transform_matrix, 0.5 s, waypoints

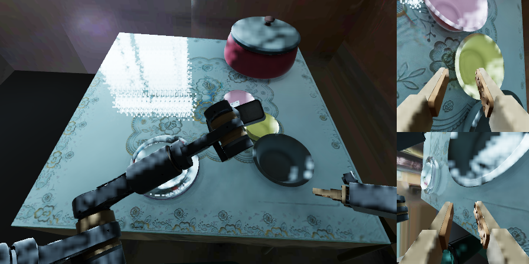R 371 -314 102, 39 72 -58, 7 -65 -76, 20. L 608 -170 86, 50 -43 -75, 0 -87 49, 25. Base. Head -2 54. Camera 234 -3 557, 58 -3 -81, -3 -100 2
right matrix: 0.917 0.068 0.393 0.371 -0.259 -0.648 0.717 -0.314 0.303 -0.759 -0.576 0.102; gripper: 0.020
left matrix: 0.864 0.003 0.504 0.608 0.252 -0.869 -0.426 -0.170 0.437 0.495 -0.751 0.086; gripper: 0.025
base: 0.000 0.000 0.000
head: -0.036 0.949

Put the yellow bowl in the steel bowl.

right gripper: 0.019
left matrix: 0.864 0.003 0.503 0.630 0.251 -0.869 -0.426 -0.185 0.436 0.495 -0.752 0.045; gripper: 0.030
head: -0.034 0.947
